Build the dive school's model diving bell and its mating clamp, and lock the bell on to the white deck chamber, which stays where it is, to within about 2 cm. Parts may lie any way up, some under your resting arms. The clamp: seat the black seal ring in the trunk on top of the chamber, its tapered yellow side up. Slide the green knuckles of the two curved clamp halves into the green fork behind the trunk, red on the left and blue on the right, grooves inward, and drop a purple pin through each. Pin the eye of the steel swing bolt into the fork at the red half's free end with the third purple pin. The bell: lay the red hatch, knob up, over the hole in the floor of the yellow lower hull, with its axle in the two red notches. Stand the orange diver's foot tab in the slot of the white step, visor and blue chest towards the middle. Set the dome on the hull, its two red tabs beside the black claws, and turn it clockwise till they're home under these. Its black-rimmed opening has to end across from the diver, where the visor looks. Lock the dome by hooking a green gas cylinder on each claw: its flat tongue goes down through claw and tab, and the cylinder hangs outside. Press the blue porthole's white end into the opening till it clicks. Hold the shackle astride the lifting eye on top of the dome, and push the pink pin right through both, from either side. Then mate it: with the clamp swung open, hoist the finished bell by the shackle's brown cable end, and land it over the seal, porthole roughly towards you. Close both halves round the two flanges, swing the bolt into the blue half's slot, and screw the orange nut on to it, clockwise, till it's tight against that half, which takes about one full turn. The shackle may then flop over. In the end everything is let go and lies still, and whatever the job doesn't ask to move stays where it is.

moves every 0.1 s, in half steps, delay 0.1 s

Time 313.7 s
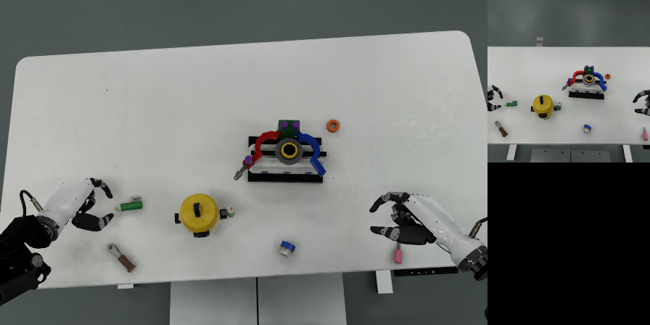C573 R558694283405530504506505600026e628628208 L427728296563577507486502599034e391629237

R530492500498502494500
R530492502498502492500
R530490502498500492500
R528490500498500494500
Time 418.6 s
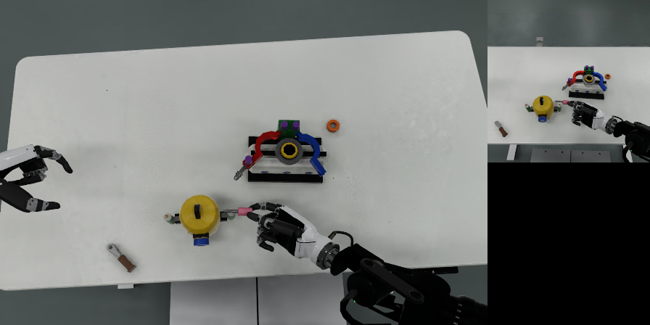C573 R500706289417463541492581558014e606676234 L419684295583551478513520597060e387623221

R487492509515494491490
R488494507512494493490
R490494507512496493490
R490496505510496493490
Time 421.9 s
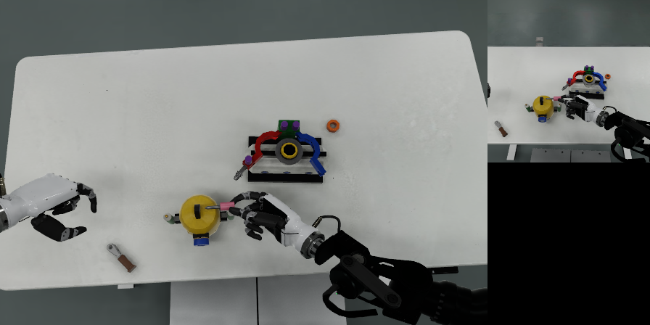C573 R492704291411466530496572569014e600677240 L426704283557577472540505592030e386623216

L516536471507514510500
L514536473509514511500
L518550467515522519500
L518536469507516512500
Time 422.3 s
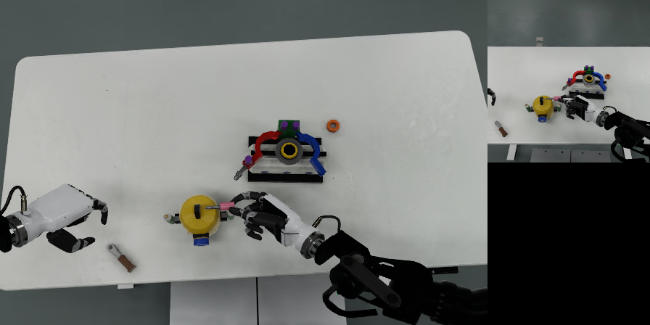C573 R492704291411466530496572569014e600677240 L429711279545585473549502587030e386624216

L516532475507514510500
L514538475511516513500
L518540469509516511500
L515532477507512510500
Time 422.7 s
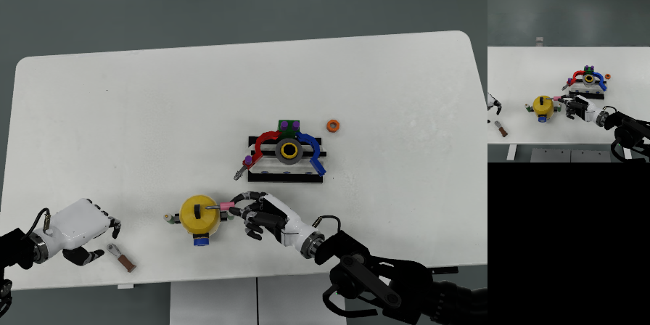C573 R492704291411466530496572569014e600677240 L432719273533591476560500580030e386625217

L513526481504508508500
L511522483504508504500
L507520486504508504500
L507516486502506504500
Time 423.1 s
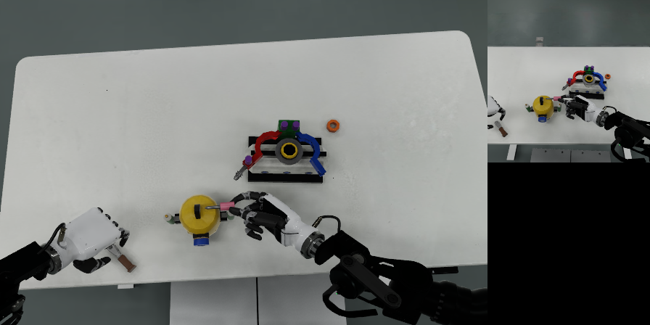C573 R492704291411466530496572569014e600677240 L434723271527594477564500577030e386626219

L507514488502504504500
L507514488502504504500
L507514490502504502500
L507510490502504502500
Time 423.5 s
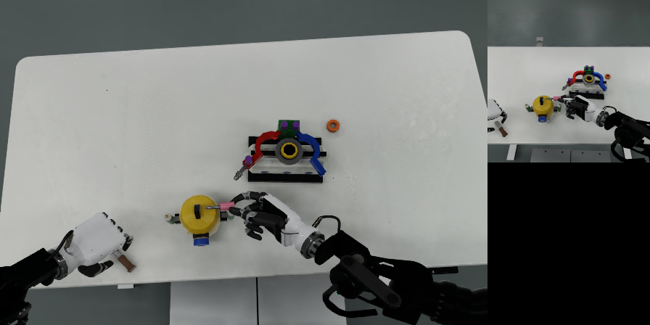C573 R492704291411466530496572569014e600677240 L435726269523595479567500575030e386627220

L502506494
L502502496
hold
hold
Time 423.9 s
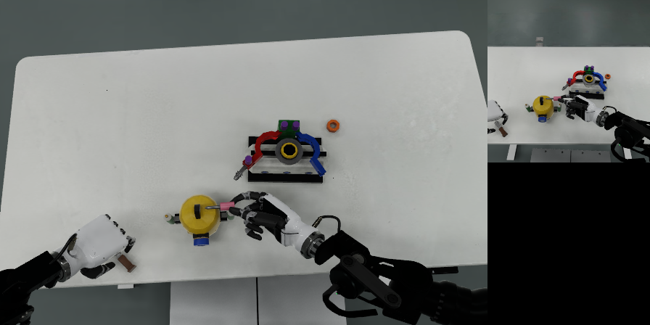C573 R492704291411466530496572569014e600677240 L435727268522595479567500574030e386627221

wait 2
L504516494
L507528490502502502500
L507530488
L507524490500504502500
L504518494
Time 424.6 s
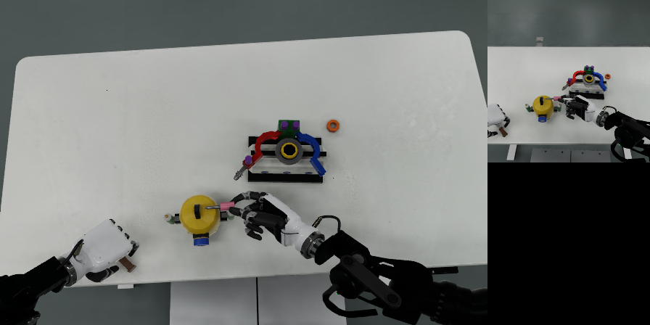C573 R492704291411466530496572569014e600677240 L437732266520596479569501573030e386630224

L504514496
L502514496
L502514496
L502514496
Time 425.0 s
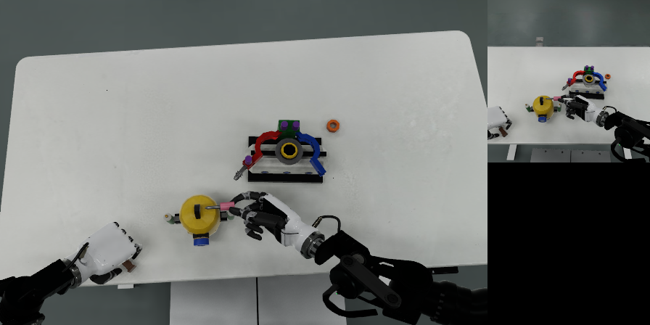C573 R492704291411466530496572569014e600677240 L437735266520596479569501572030e387632226

L502512498
L502506500
hold
hold
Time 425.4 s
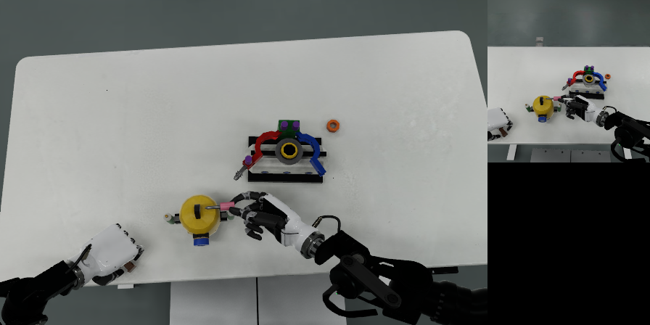C573 R492704291411466530496572569014e600677240 L438736265520596479569501572030e387633227

hold
L500500500502500500469
L500500500502500500469
L500500498500500500490
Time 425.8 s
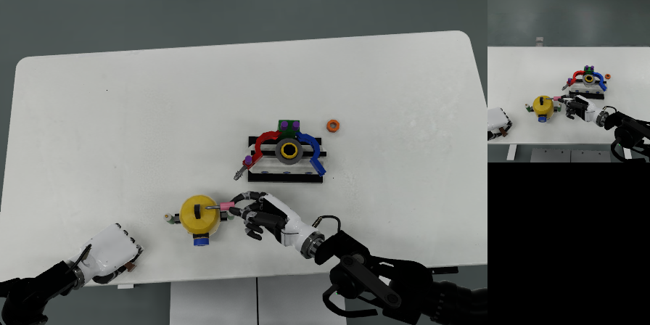C573 R492704291411466530496572569014e600677240 L438736265520596480569501572014e387632226

L500500500500500500490
L500500500500500500490
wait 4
L500486500
L500472500
L500454504
L498446506
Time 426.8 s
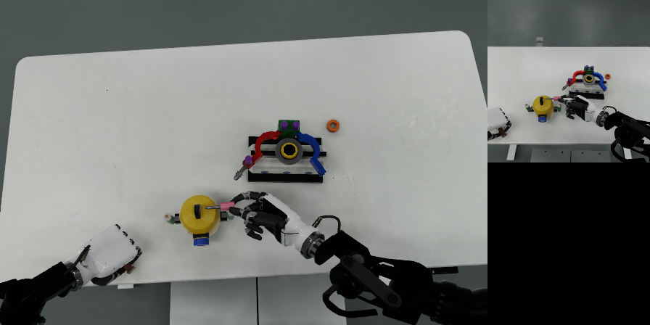C573 R492704291411466530496572569014e600677240 L438732264520596479569502572014e386630224

L498464508
L498486508
L500498504
hold
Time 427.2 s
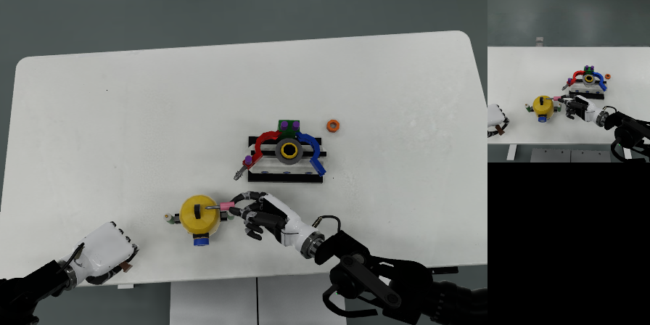C573 R492704291411466530496572569014e600677240 L438728265520596480569501572014e386627220

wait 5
L487484509495494486490
L477470517490488471490
L468464526492484467490
L475464523492486467490
L485464521490486467490
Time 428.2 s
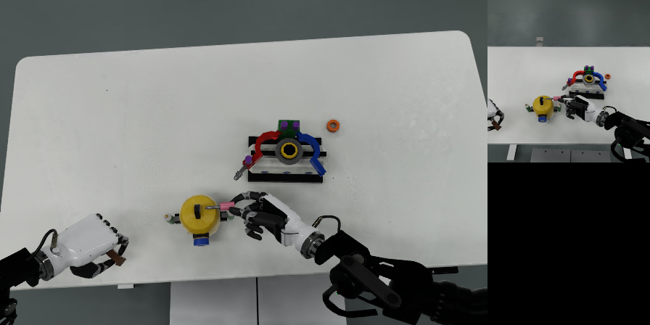C573 R492704291411466530496572569014e600677240 L434720269544586475561491578014e386626218

L493466520488484467490
L505468518488486467490
L513470517488486467490
L523468515488486467490
